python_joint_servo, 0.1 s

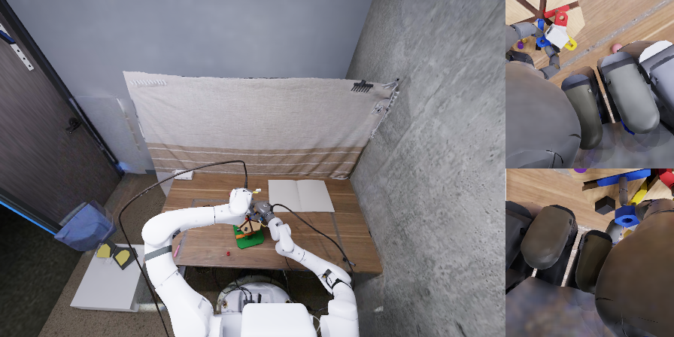R joints -23 -32 -54 -122 -41 -52 33, 587 53 222, 19 56 -80, -97 21 -9, 18, tips -12 -154 233, -9 -176 233, 4 -138 136, 28 -137 128, 36 -151 114. L joints -67 38 113 -124 -20 67 -39, 531 75 378, -22 6 -97, 95 25 -20, 92, tips -68 118 222, -69 224 220, -24 140 124, -1 144 121, 16 150 113. Camera -42 73 1317, 67 -2 -74, -2 -100 1
right.servo_j([-0.393, -0.554, -0.941, -2.122, -0.710, -0.902, 0.579])
right.gripper.move(0.018)
right.move_thumb(-0.012, -0.154, 0.233)
right.move_index(-0.009, -0.176, 0.233)
right.move_middle(0.004, -0.138, 0.136)
right.move_ring(0.028, -0.137, 0.128)
right.move_little(0.036, -0.151, 0.114)
left.servo_j([-1.176, 0.661, 1.967, -2.158, -0.353, 1.176, -0.672])
left.gripper.move(0.092)
left.move_thumb(-0.068, 0.118, 0.222)
left.move_index(-0.069, 0.224, 0.220)
left.move_middle(-0.024, 0.140, 0.124)
left.move_ring(-0.001, 0.144, 0.121)
left.move_little(0.016, 0.150, 0.113)

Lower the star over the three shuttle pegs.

right.servo_j([-0.402, -0.556, -0.934, -2.111, -0.701, -0.886, 0.563])
right.gripper.move(0.000)
right.move_index(-0.009, -0.176, 0.232)
left.gripper.move(0.094)
left.move_thumb(-0.068, 0.119, 0.222)
